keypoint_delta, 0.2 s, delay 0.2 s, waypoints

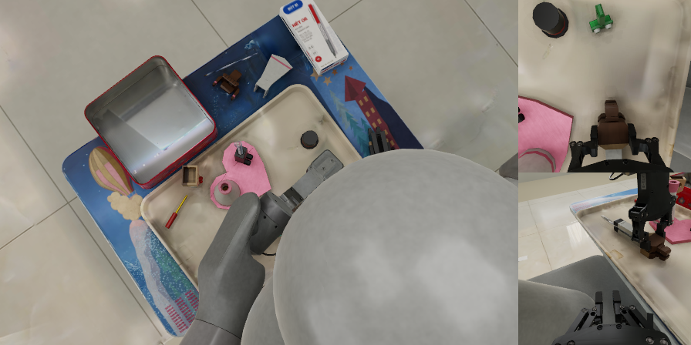R 197 1195 52, -93 34 -16, -17 0 99, 12. L 49 1206 118, 18 97 17, 72 -1 -70, 36. Camera 1241, 0 99 16, 100 0 0

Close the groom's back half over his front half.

R500499500499500505500500497 L500501499496500507505499499
